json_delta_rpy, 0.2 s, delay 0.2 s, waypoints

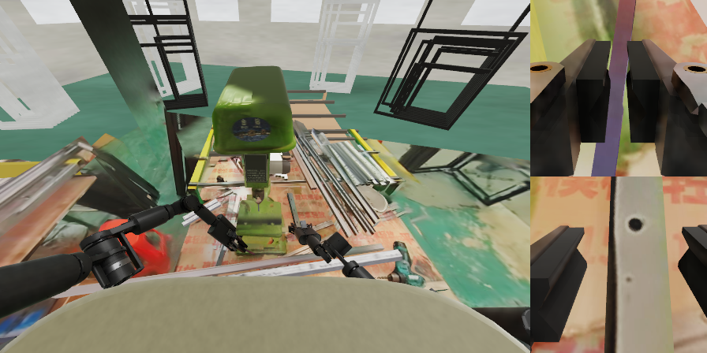R 610 -180 24, 74 8 -66, 11 -99 0, 48. L 472 104 47, -18 -55 -82, -95 31 -1, 8. Base. Camera 116 1 870, 72 0 -70, 0 -100 0

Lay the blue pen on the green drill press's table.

{"right": {"position": {"x": -20.0, "y": 0.0, "z": 40.0}, "grip": 0.64}, "left": {"position": {"x": -10.0, "y": 50.0, "z": 40.0}, "rotation": {"roll": -0.2, "pitch": 0.4, "yaw": 9.3}, "grip": 0.00}, "base": {"forward": 0.0, "left": 0.0, "turn_left": -0.2}}
